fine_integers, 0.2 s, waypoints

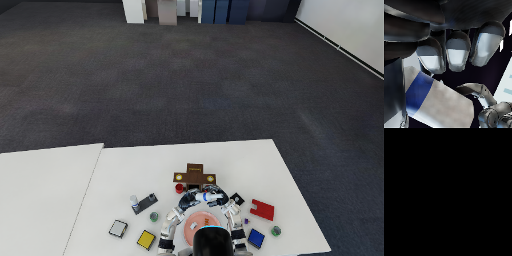R 258 -24 284, -40 89 21, -80 -22 -56, 50, tips -17 -65 127, -16 -129 125, -1 -82 78, 13 -84 73, 29 -89 66. L 263 4 259, -18 -58 79, 95 -31 -2, 33, tips 20 68 134, 18 114 133, 20 80 82, 32 83 74, 44 86 63. Camera -127 66 1125, 68 -3 -73, -1 -100 3
25845,-2414,28407,-14021,3960,11508,4995,-1680,-6532,12688,-1610,-12944,12497,-125,-8218,7778,1312,-8435,7330,2852,-8853,6636,26322,380,25927,6076,4626,-18148,3273,1998,6829,13390,1803,11376,13308,1952,8005,8246,3216,8264,7446,4428,8554,6308

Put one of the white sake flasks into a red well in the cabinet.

25718,-2100,28319,-14021,3967,11530,729,-1344,-7435,12555,-1377,-12066,12456,-125,-8217,7779,1312,-8435,7330,2852,-8852,6636,26351,392,25944,6073,4623,-18145,0,1992,6799,13398,1804,11371,13307,1953,8005,8247,3215,8264,7445,4428,8554,6308
